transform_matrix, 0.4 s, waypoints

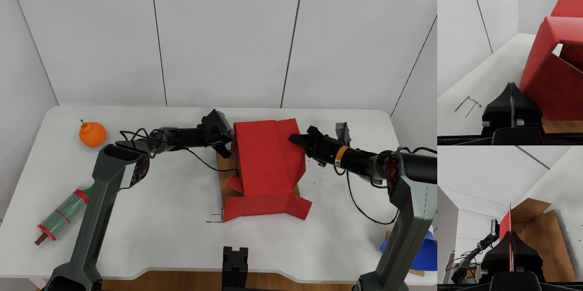R 434 -187 159, 61 74 -27, 4 -37 -93, 3. L 531 -27 53, 40 -82 -41, -90 -44 0, 0. Camera -235 9 980, 62 1 -79, 2 -100 0
right matrix: 0.788 0.035 0.614 0.434 -0.560 -0.372 0.740 -0.187 0.255 -0.927 -0.274 0.159; gripper: 0.003
left matrix: 0.175 -0.899 0.402 0.531 -0.366 -0.438 -0.821 -0.027 0.914 -0.003 -0.405 0.053; gripper: 0.000

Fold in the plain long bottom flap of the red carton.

right gripper: 0.000
left matrix: 0.201 -0.904 0.378 0.490 -0.370 -0.428 -0.825 0.011 0.907 0.026 -0.420 0.056
